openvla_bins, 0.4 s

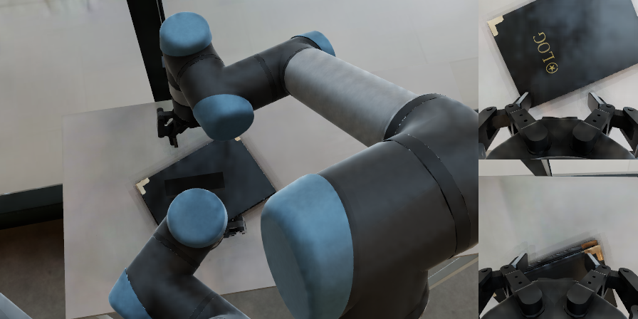R -75 -40 1096, 2 50 86, 99 -14 6, 85. L -64 132 1024, -3 21 98, 99 -14 7, 85. Camera 1029, 0 -39 -92

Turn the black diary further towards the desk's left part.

146 128 128 127 146 169 255 110 128 129 126 145 169 255
